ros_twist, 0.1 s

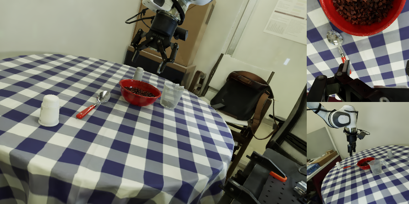R 585 -2 153, -5 27 -96, -96 -29 -3, 88. Camera 187 495 306, 51 -77 -37, -73 -62 29

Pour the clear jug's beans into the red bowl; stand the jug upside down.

twist: {linear: {x: -0.010, y: -0.113, z: -0.001}, angular: {x: 0.19, y: 0.07, z: -0.15}}
gripper: {position: 0.088}
